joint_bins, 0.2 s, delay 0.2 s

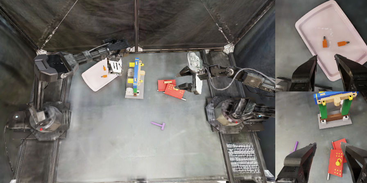R joints -37 -36 53 42 33 -49, 127 -177 198, 12 76 -64, 97 -23 -9, 49. L joints 35 34 -15 13 97 -156, 262 160 73, -7 49 -87, 99 13 0, 38. Camera -171 24 869, 35 -2 -94, -4 -100 1

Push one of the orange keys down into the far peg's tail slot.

129 129 127 117 125 139 207 128 128 128 128 128 128 156
